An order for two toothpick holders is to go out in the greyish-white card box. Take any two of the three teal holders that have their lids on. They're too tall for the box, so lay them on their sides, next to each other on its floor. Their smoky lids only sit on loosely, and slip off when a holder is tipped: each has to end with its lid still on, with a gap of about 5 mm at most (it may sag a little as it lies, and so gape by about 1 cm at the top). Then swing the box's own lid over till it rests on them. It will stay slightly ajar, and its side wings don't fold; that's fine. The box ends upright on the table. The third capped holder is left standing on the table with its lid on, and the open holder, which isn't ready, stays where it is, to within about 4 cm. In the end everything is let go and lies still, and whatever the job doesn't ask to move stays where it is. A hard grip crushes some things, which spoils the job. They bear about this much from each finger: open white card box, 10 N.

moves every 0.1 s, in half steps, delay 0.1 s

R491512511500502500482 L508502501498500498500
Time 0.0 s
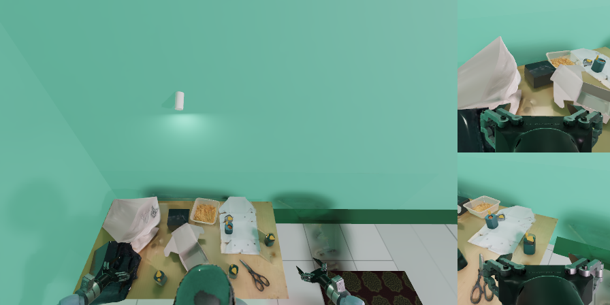C546 R605786341471562573592496540104e584752202 L381794340535553577591502458104e398754204

R483526521498504500482 L516504503496500494500
R468540534498504500486 L528504506495502492500
R463546542498504500500 L532504508493502490500e478486505
R468536534e505512514 L526504508495502492500e476482500
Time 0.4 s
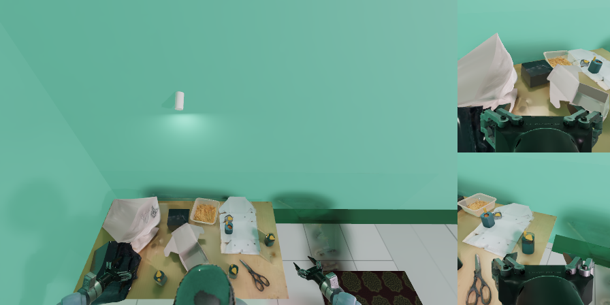C546 R602792346474563573593496537087e584755204 L385795341538554575590496457104e397754204

R470536532498504502500e507510516 L526508504493502492500
R470544538496506500500 L530510502491502489500
R466540534 L528506506493502492500
R466538536498502500500 L530504508493502492500e476480504
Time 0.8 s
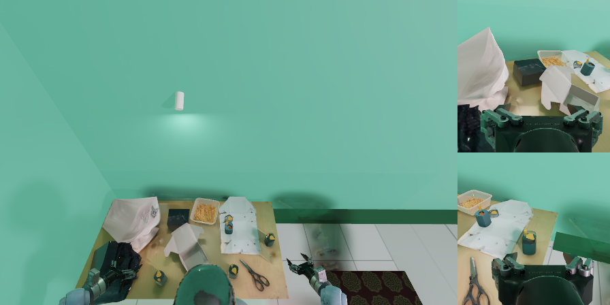C546 R597800353476564573594496534086e584758208 L390796341542555572589488457104e393752205

R468546538496506500500 L532506508493500490500e470474504
R468538534 L528510502493502492500
R468540534498504502500e504516524 L528510500493502490500
R469548540498506500500e504520528 L532508504491502489500e471478508
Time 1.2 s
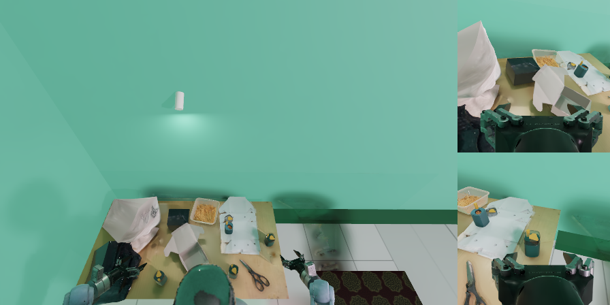C546 R591808360479566572595497530086e583764213 L396797343547555569588480457104e389749206

R468542534498504500500 L528506506493500492500e466466506
R474534530498504500500 L524510502492502494500
R478532527496504500500 L524510500493502492500
R476530525 L520506503495500492500e471472508
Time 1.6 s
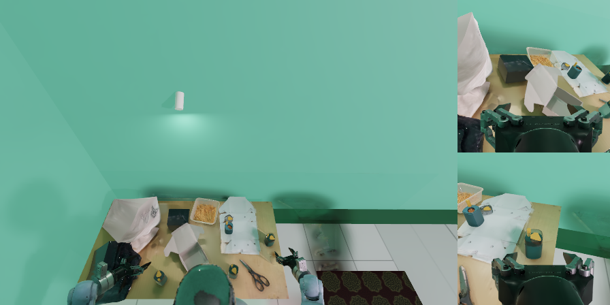C546 R586816366482567572596496527086e583767218 L402798343551556566586472458104e384745208

R481524521500502502500e505508518 L514504505496500494500e466460506
R487518515e509502513 L510510497494502498500
R489514511498502500500 L512508497494500498500
R491512511 L514506501496500496500e473468508
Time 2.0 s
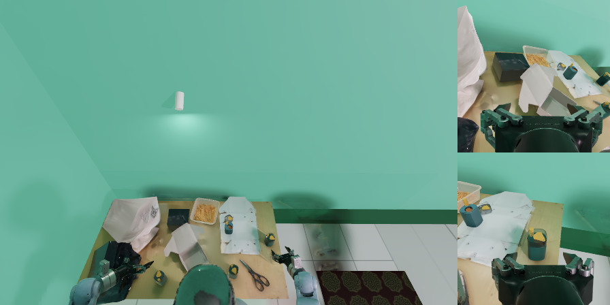C546 R583820370483568572597497525086e583769222 L404799344553555564585467458104e379740209

R491510509 L516502503496502494500e465456512
R494510508 L510510497494502498500
R494508508e514496507 L506508498496500498500
R494508508e516494507 L510504501496500496500e475464510
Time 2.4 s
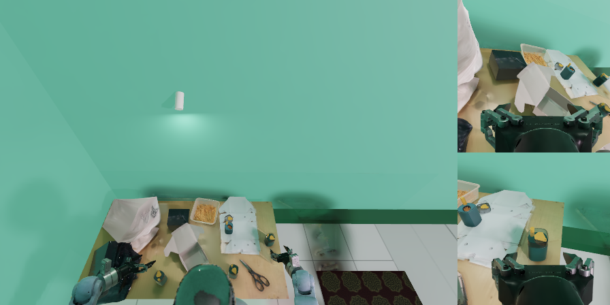C546 R582822372483568571597497525086e583770224 L407799345555555563583464459104e375735211

R494510506498500500500 L510504503e467452516
R494508504 L506510494
R496500504 L502506494
Le492488503
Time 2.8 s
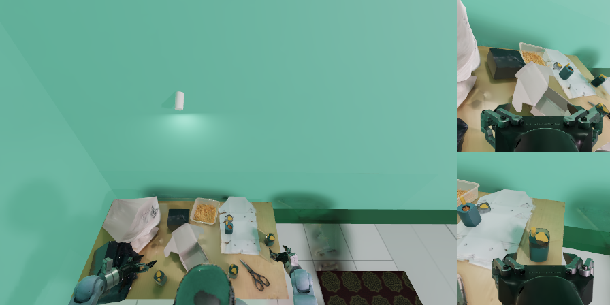C546 R581823373484568571597498525086e585770225 L409800345556555562583462459104e371729213

Le492488503
hold
hold
hold
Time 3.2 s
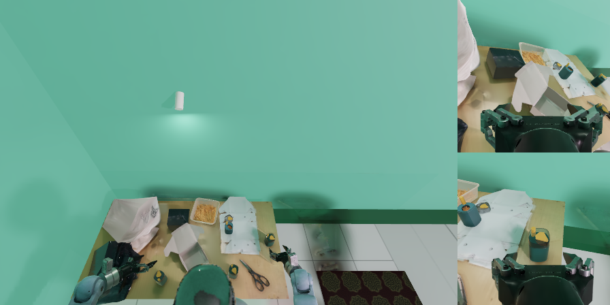C546 R581824373484569571597498525086e584771225 L409800345556555562583462459104e370728213

R497516514500504500500 L506502502498500496500
R494534526500506500500 L512502503496500494500
R488550535500506500500 L516506503494502494500e472468524
R489558539500508500500 L520506505494502494500e466456532
R492544530 L514510499494502496500
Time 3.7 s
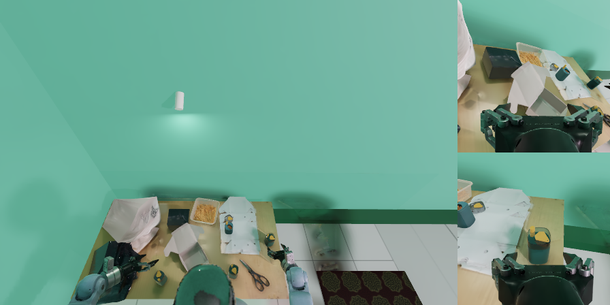C546 R580830378487568572598497521086e582774230 L412799346559554561581457459104e368726216

R494538526500504500500e500510528 L518510499492500494500
R498536532e504510534 L524510504493500492500e476474533
R492540534 L532508506493502490500e469466542
R498534534 L532514500489502489500
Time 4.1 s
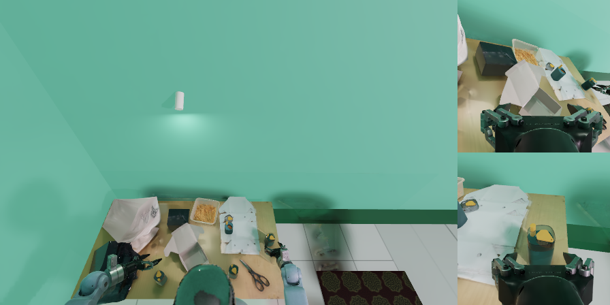C546 R578838384488568572598497518086e580778236 L417800347562553558578451461104e363721221

R496532532 L530514502489502489500
R498530532 L530512506491502489500
R499518518500502500460 L530510508491500489500e475474548
R502508504500502500460 L530510506491500489500e475468552
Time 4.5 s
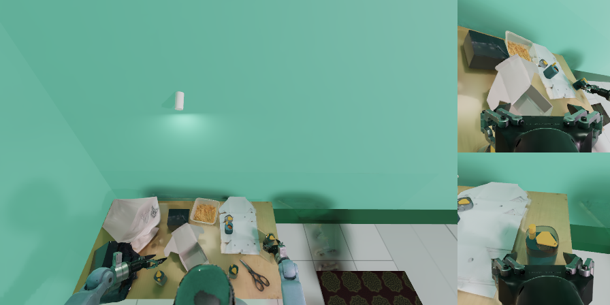C546 R577843391489568572598497518082e579780243 L423802347567551554573442464104e359718229

R500502498498500500460e512494501 L530514502491502489500
R502502498498500500460e516494501 L528516502491502489500
R502502498500500498460 L530512506491502489500
R502502498500500498460 L532508506491502489500
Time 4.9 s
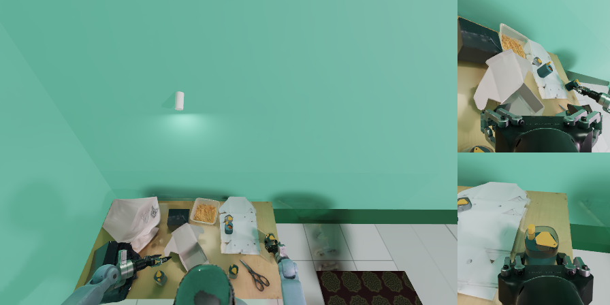C546 R577844391489568572598497517056e580780244 L430803348572549550568434467104e355713240

R500502498500500500460 L530510506491502489500
L530510506493502490500
R500476498 L528512504493502490500
R500450498 L528512502491502489500
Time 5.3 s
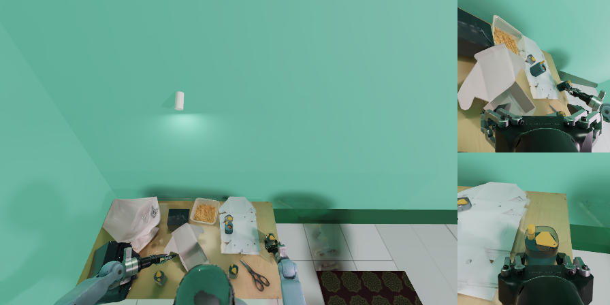C546 R577844391489568572598497517056e581779243 L437804350576545547561427470104e352707254

R484430499502492500490e533480488 L524514502490502493500
R468428498504486502490e541474489 L522518495490502495500e508466587
R464440494504486502490 L518514495492502494500
R447462487504480502490 L520510501492502494500
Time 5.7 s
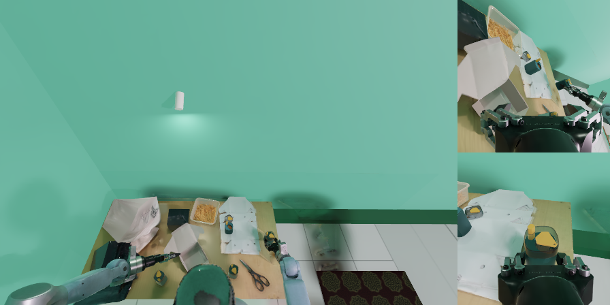C546 R573832390484568571597498523056e586776241 L442805350579542544556422474104e353697274

R435474484506474502490 L520512505492500494500
R439484484504476502490 L520510503494500494500
R439486482504474504490e536476502 L518510501494502494500
R433484482506472504490e540474507 L522508503495502492500
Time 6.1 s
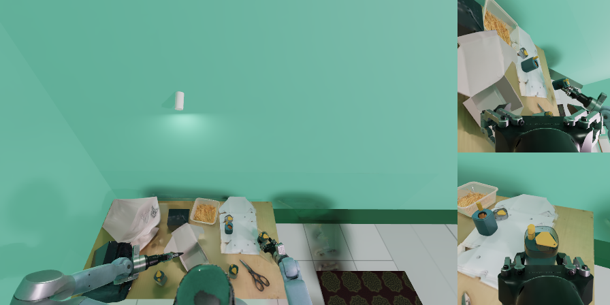C546 R561828386471566570592500538056e590773240 L447806351582540541552418477104e355696283

R443488482504476502490 L520508505494500494500
R437488482504476504490 L518510501494500494500
R433484484504472504490 L522508503495502492500
R441484488504476502490 L520508505494502494500
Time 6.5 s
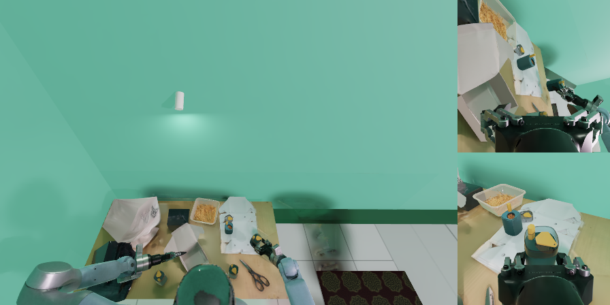C546 R548826382457563564584502555056e596769242 L451807352584537539547414480104e357697291

R443484488506476502490 L520508505494500494500
R433482484506472504490 L522508503493500492500
R441486486504476504490 L520510501495502492500
R443486488504476504490 L520510503494502494500
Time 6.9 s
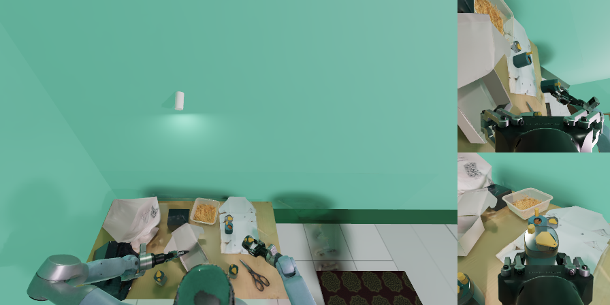C546 R535823378444560557572502569056e599768245 L456807353587533537542411483104e359699297

R435484484506474504490 L520510505492500494500
R445484488506476502490 L520506505494500494500
R441486486504476502490 L520508503495500492500
R437484488506474504490 L524508504493502492500
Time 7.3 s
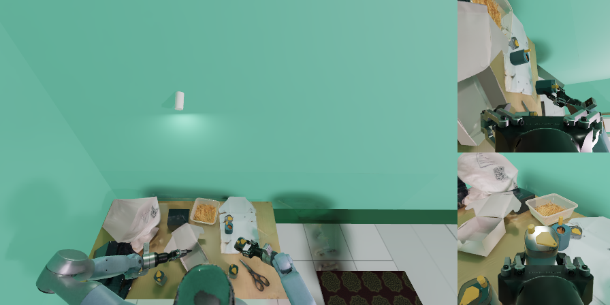C546 R523821374433557547559502581056e600768250 L460808354588530536537408487104e362701302

R441484488506476504490 L522510503494502494500
R441486488504476504490 L520508505494500494500e509520517
R433484486504474504490 L522508503495500492500
R439484488506476504490 L520506505495500492500
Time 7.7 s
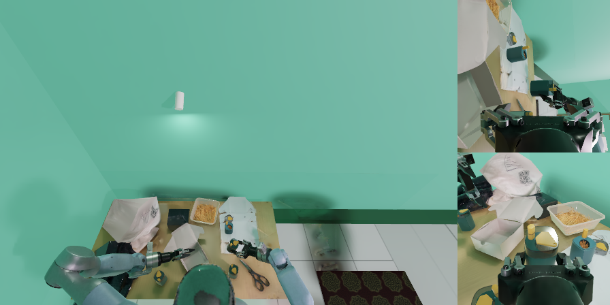C546 R511818371424554536544502590056e600769257 L464809354590527534532406491104e364705306

R441484488506476504490 L518508505494502494500
R435484484504474504490 L518508503494502494500
R439484488504476504490e475518539 L518506503496500496500
R443486490506478504490e474518536 L512506503496500496500
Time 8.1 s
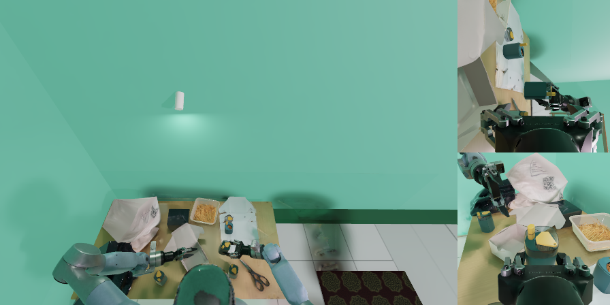C546 R498816367417551523527500596056e597771265 L468809355592524532527404494104e366708310

R446486491506480504490 L510506503
R452486491504480504490 L508506503
R462488494502484502490 L506504500498500498500e513500519
R478494499502492500490 L504504502e515498519
